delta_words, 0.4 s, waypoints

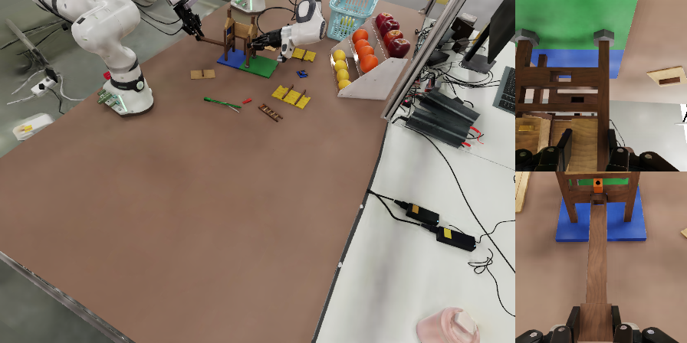R -250 794 1407, 53 82 -19, -36 1 -93, 32. L 16 730 1261, -84 42 34, -38 0 -93, 37. Camera 862, 5 82 58, 100 -6 0

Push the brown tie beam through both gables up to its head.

R right 8 up 3 near 4 tipaway 1 tipleft 1 close 12 L right 0 close 12
